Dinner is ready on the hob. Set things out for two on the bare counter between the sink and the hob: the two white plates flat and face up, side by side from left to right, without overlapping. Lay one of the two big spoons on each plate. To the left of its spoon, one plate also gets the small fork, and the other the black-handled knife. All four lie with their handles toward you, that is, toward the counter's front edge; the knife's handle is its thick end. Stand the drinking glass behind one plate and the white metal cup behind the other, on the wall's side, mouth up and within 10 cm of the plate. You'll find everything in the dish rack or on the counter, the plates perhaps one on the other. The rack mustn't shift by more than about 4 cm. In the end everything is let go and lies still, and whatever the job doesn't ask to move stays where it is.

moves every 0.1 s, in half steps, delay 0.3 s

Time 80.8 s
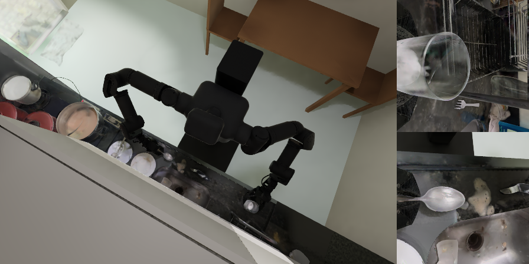C576 R436827295541587471441501419007e400715379 L580828203449553433421500561072e636740311

R465496489501528502494 L429496523500512500490
R462498488501528502494 L428494521501514502490
R465498489500528500494 L430494522500514500490
R464498487501528502494 L430494522500512500490
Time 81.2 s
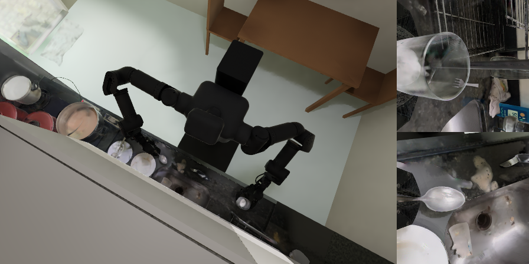C576 R429827293533587464425501433007e400714380 L567828208443554438426500567072e636741310

R463498490501530502494 L429494523498512501490
R465496489501528502494 L428494521498512501490
R464498491503528501494 L429496523500514500490
R464498487501528502494 L429492520498514501490
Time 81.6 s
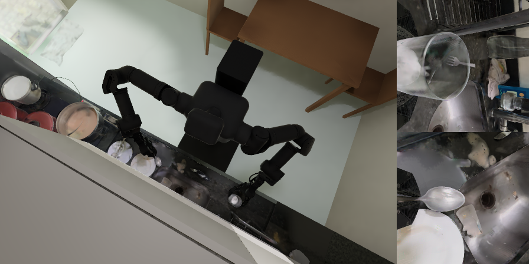C576 R422826290525587459413502451007e401713381 L554827213438554443432499573072e636742306

R465500489501528502494 L429492520498512501490e490522485
R468500490501528502494 L429494523501512502490
R469500489501528502494 L428492521499512503490
R472500489503528501494 L429492520498512501490
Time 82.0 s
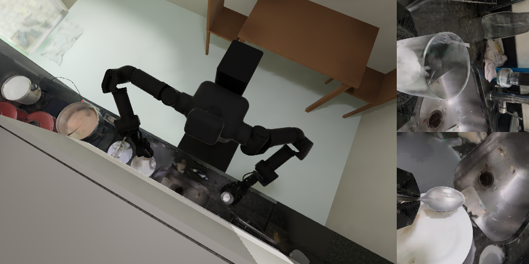C576 R416826288516588455405502470007e401713381 L541826217434554448438500579072e636745302

R473500491503528501494 L430492522498514501490
R472500489501528502494 L429490520498514501490
R473502491501528502494 L429492520498512501490
R476502492503528501494 L429490520498512501490
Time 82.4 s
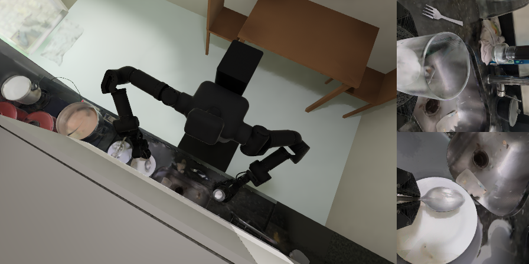C576 R410826287506589454400502491007e400713380 L527826222430554454445499583072e633749299

R478504491503528501494 L428490521498512501490
R477502489503528501494 L429490518499512503490
R480504492503526501494 L428490521499512503490
R480506492503526501494 L429490520498514501490
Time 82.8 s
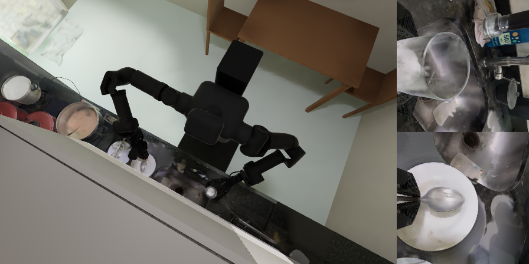C576 R405826285496589455401502513007e400714378 L514825227426554460452499588072e630755294

R481510494503526501494 L428490521498514501490
R483514497503524501494 L429488518497512504490
R488522499503520501494 L434490520499512503490
R491524500503516501494 L446494517500510500490
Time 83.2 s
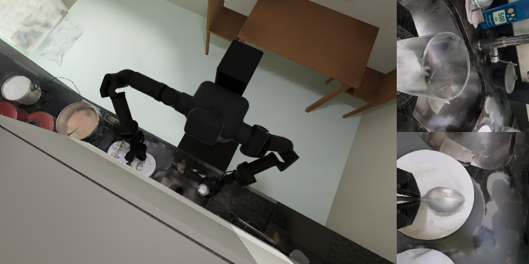C576 R400826283487590458405501533007e399715376 L501825231423555466459499591072e624762289

R495524503504512498494 L455494509498508501490e470526493
R497516504502506499494 L471494506
R499514503 L479498506
R500516504 L479500506500504500490
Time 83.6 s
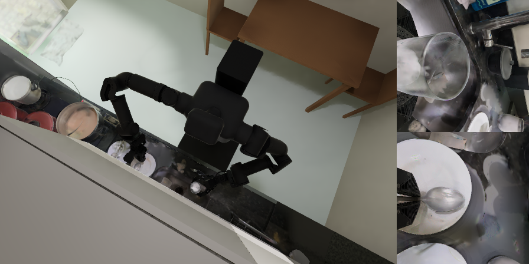C576 R397829282481590461411500545007e398717372 L489823235421554472466499594072e617767286

R500516504 L479498506
R499514503 L483498502
R501512502503502501494 L484500504498504501490
R501512502 L484500504
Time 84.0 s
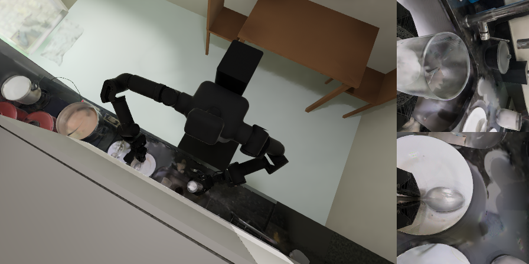C576 R397832282480590462412500547007e397718371 L485823236420553474468499595072e614770285

R502512504 L484500504
R500510504 L484498504500502500490
R500508504 L491500500
R499504503
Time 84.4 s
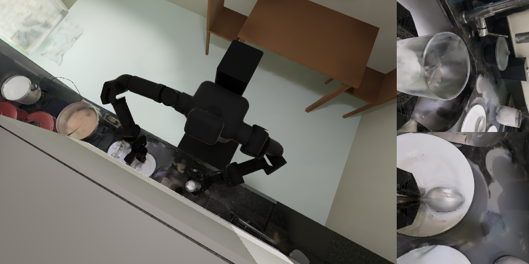C576 R397833282480591463412500548007e397718370 L482823237419553475470499595072e612771284

R499504503
R499504503
hold
hold
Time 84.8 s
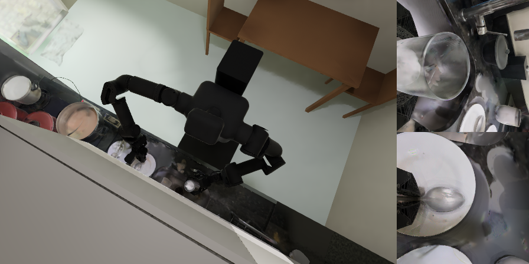C576 R397834282479591463412500548007e397719369 L481823238419553475471499596072e611772284

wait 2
R500500500500500500540
R500498500500500500540
R500498500500500500540
R500496500500500500540
R502470499500500500540
R504444498497498499540
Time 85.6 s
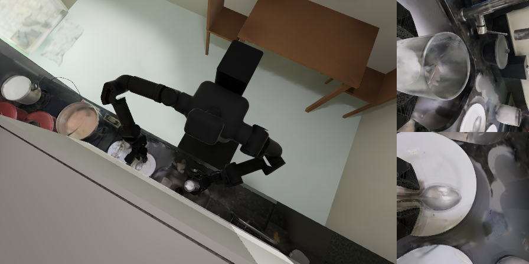C576 R397835283479591463412500548036e397719370 L480823238419553476471499596072e611772284

R514434484493492499529
R528438479491486500516
R545454473488478499507
R554466470486472498500
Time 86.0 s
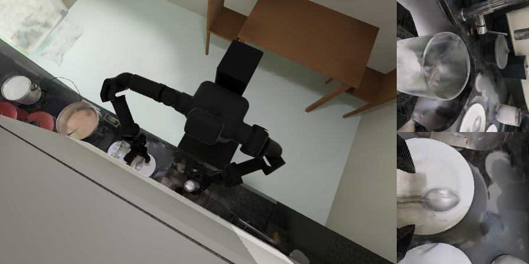C576 R398828283481591462411500546083e398717372 L480823238419553476471499596072e611772284

R560474472487472497500
R560476472487472497500
R561476471487470497500
R561478474487472497500
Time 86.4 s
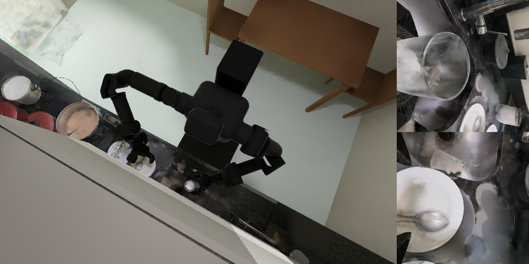C576 R408820277489587452405505530095e399714376 L480823238419553476471499596072e611772284

R561476471485472497500
R563476470485470497500
R565480474487470497500
R564480472487472497500
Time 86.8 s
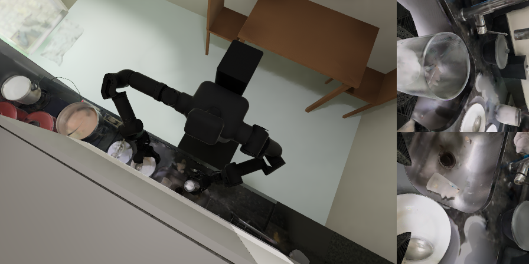C576 R420816271502582443401508509095e398714376 L480823238419553476471499596072e611772284

R564478472487472496500
R564478472487472496500
R564480472487470497500
R567480473487470497500
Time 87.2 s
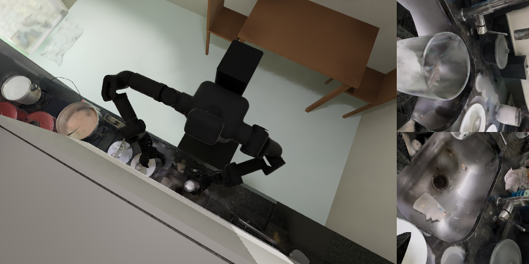C576 R433811265516576437401510487095e398715373 L480823238419553476471499596072e611772284

R563478470487472497500
R561476471487472497500
R561476469485470497500
R561476469485470497500
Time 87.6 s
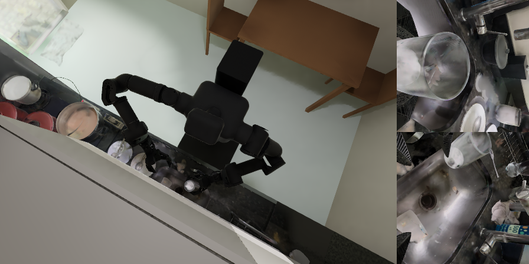C576 R446807260531570436407510465095e397717369 L480823238419553476471499596072e611772284

R561480469487472497500
R563478470487472497500e493504447
R557476471486474498500e494500449
R545482475488476499500
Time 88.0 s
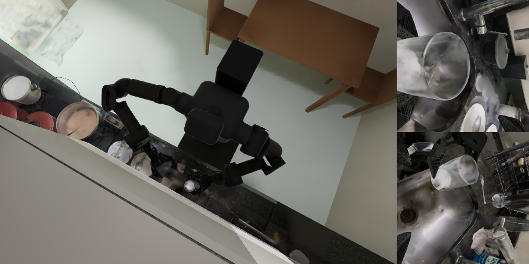C576 R459803255546563438417507445095e395719362 L480823238419553476471499596072e611772284

R537486479491482500500
R520492487496490500500
R518492491495492498500
R516490487495492498500
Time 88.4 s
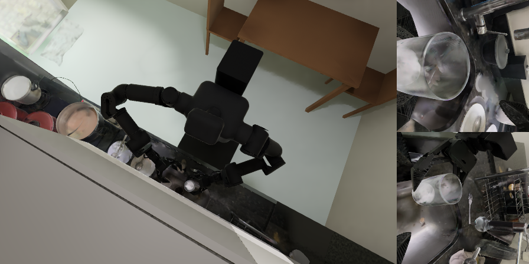C576 R470799250558557442428503431095e394720353 L480823238419553476471499596072e611772284

R520492490497492499500
R517492489496492500500
R513492491496492500500
R512494492497494499500
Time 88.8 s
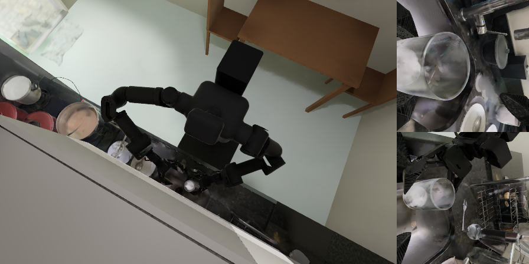C576 R474798248562555444432502427095e394721350 L480823238419553476471499596072e611772284

R513492491497494499500
R513492491496494500500
R506494495
R501498497
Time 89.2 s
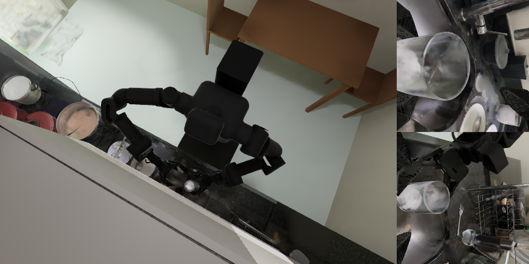C576 R477797247565554446436501423095e394721347 L480823238419553476471499596072e611772284

hold
hold
hold
hold
